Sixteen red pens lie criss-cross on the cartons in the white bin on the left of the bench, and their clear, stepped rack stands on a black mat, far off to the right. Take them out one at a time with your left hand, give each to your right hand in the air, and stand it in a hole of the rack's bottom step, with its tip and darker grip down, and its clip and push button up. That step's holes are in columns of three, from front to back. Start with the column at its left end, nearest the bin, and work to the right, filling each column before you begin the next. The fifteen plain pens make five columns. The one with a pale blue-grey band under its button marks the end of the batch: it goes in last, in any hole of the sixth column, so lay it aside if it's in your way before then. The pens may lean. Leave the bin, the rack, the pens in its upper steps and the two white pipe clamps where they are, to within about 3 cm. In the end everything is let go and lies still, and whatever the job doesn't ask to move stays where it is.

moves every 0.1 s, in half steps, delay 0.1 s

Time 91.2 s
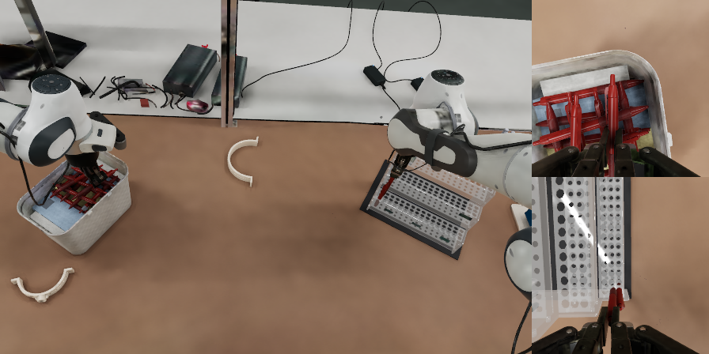C555 R613732418502600496450498414009e622623308 L407739405500600500574500432009e370622302

R498534503 L499500497
R498540503
R498546503
R498548503
R498548503
R499548502
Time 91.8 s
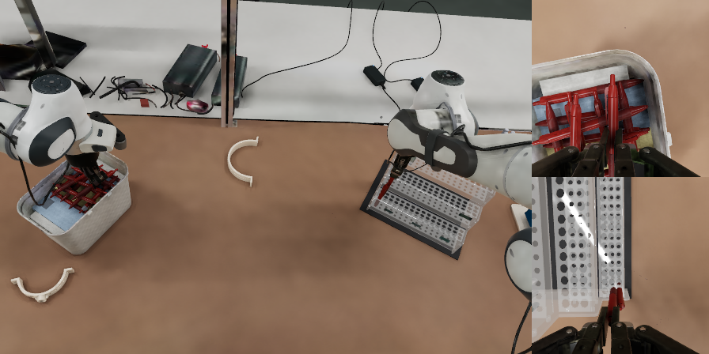C555 R613732418502600497450498414009e622623307 L407739405500600500574500432009e370622302

R499548502
R499548502
R499548502
R499548502
R499548502
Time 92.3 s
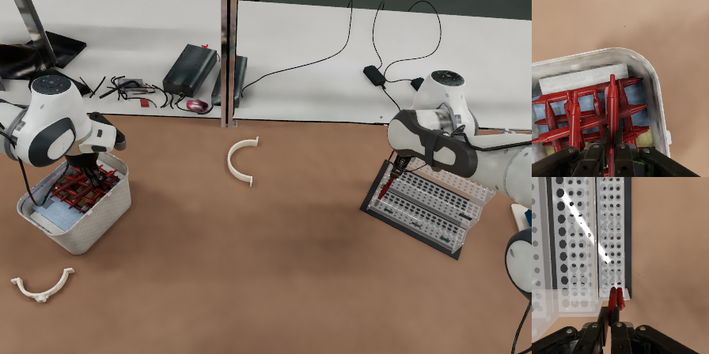C555 R613732418502600497450498414009e622623307 L406739405500600500574500432009e370621301

R499548502
R499548502
R499548502
R499548502
R499548502
R499548502
R500500500 L500500500
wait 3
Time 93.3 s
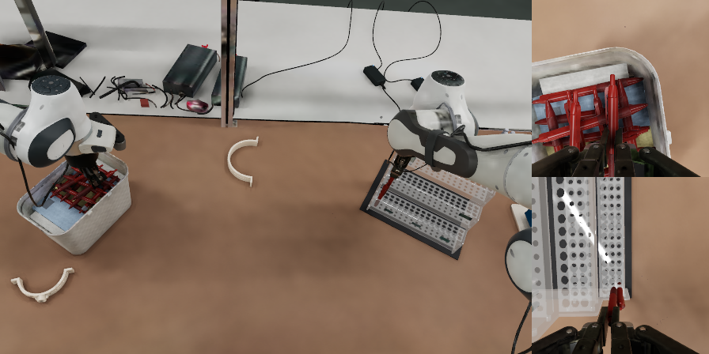C555 R613732418502600497450498414009e622622307 L406739405500600500574500432009e370621301

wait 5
R500486500
R500474500 L504500500
R500464500 L504498500
R500462500 L504498500
R504470500 L504498500
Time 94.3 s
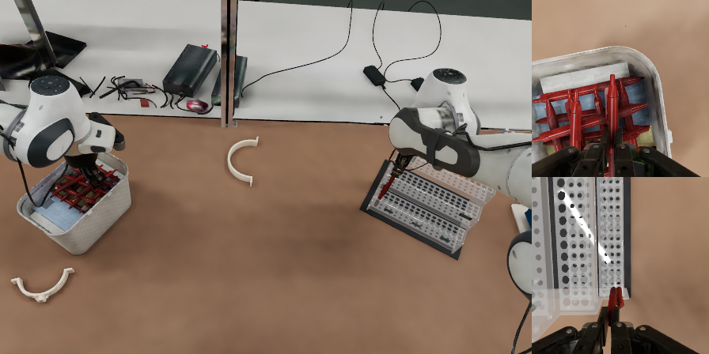C555 R613730418502600497450498414009e622622306 L406739405500600500574500433009e370621301

R511480502 L504498500
R515488502 L504498500
R519494500 L504498500497502501491
R520496498 L503498502
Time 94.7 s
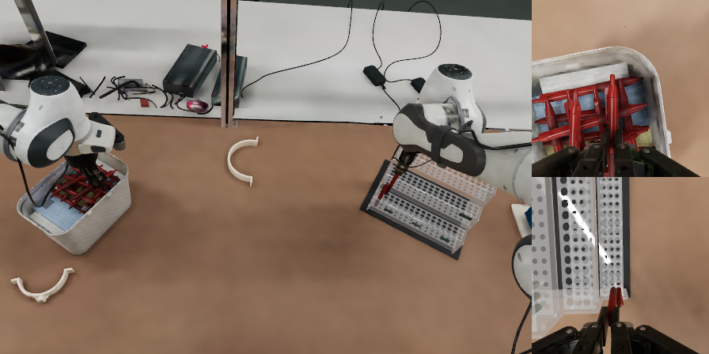C555 R614727417502600497449498414009e622621305 L406739405500600500574500433009e370621301

R515496498 L503498502
R510496499
R505496499
R503496499
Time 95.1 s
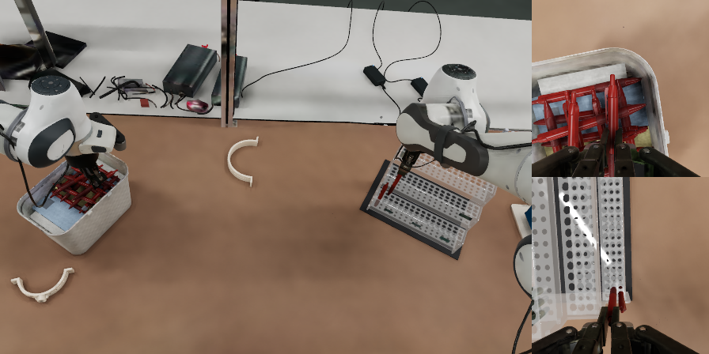C555 R616726417502600497448498415009e623620305 L407738405500600500573500432009e370621301

hold
L502502504
L502506504
L502506504
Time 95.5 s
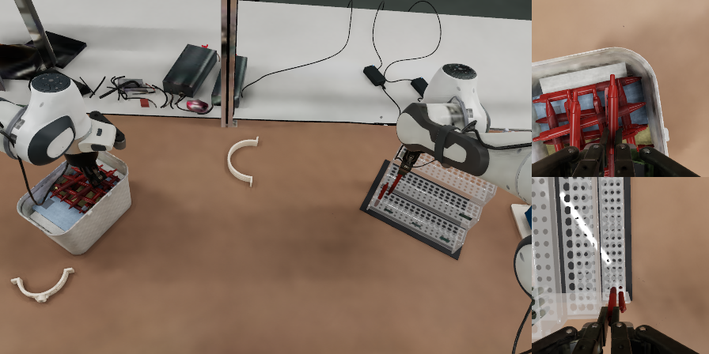C555 R616726417502600497449499414009e623620304 L407737405500600499573500432009e370621301

L502508504
L501506503
L501504503
hold
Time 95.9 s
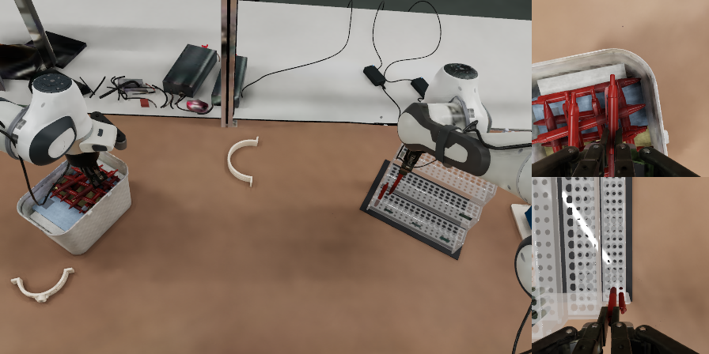C555 R617726417502600497450499413009e623620304 L407738405500600499573499432009e370622302

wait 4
R491506504
R484510507
R479514511
R477516514
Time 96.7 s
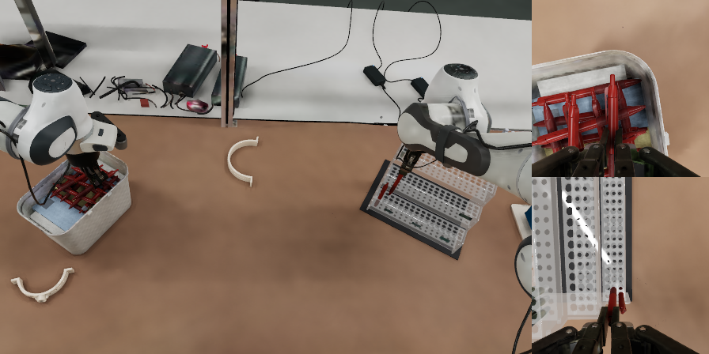C555 R616726417502600497450498413009e623620304 L407738405500600499573499432009e370622302

R476520516
R474524520499502502491
R475526522
R478526524
